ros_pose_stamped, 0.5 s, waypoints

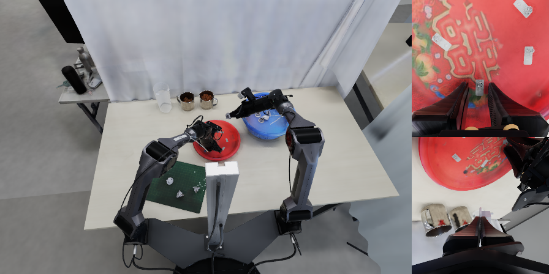R 458 -129 173, 21 72 -67, -71 58 40, 2. L 372 -13 22, 16 -14 -98, -64 -77 0, 26. Camera -161 35 972, 53 -3 -85, -6 -100 0
right_pose: {position: {x: 0.4583, y: -0.1291, z: 0.1732}, orientation: {x: -0.322, y: 0.854, z: 0.326, w: 0.246}}
right_gripper: {position: 0.0015}
left_pose: {position: {x: 0.3721, y: -0.0130, z: 0.0221}, orientation: {x: 0.936, y: -0.335, z: 0.100, w: 0.038}}
left_gripper: {position: 0.0260}

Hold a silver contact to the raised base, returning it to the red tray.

right_pose: {position: {x: 0.4583, y: -0.1286, z: 0.1735}, orientation: {x: -0.323, y: 0.854, z: 0.326, w: 0.245}}
right_gripper: {position: 0.0000}
left_pose: {position: {x: 0.3731, y: -0.0139, z: 0.0191}, orientation: {x: 0.937, y: -0.332, z: 0.099, w: 0.038}}
left_gripper: {position: 0.0252}
